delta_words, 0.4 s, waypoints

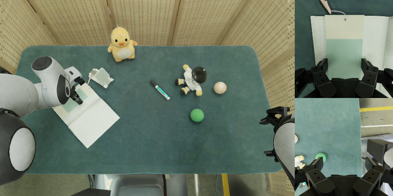R 374 537 79, 0 100 -2, -10 -2 -100, 85. L -355 859 330, 0 100 -1, 71 -1 -70, 66. Camera 881, 2 93 36, 100 -2 0

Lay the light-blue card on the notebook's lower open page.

R right 0 L away 1 open 19
